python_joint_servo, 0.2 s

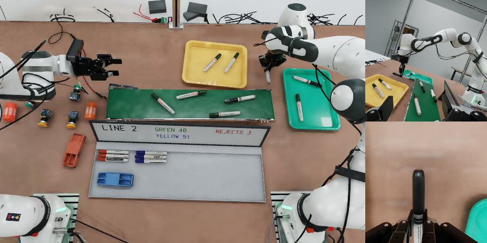R joints -7 46 14 -83 -12 117 11, 671 -467 51, -16 -1 -99, 0 -100 1, 17. L joints -5 26 3 -119 -92 90 125, 547 228 257, -1 -100 0, -94 1 35, 76. Camera 7 3 1092, 34 -3 -94, -1 -100 3
right.servo_j([-0.118, 0.797, 0.249, -1.444, -0.201, 2.050, 0.194])
right.gripper.move(0.017)
left.servo_j([-0.089, 0.447, 0.053, -2.082, -1.613, 1.574, 2.188])
left.gripper.move(0.076)

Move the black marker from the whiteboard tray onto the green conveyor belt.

right.servo_j([-0.109, 0.854, 0.238, -1.425, -0.203, 2.094, 0.194])
right.gripper.move(0.000)
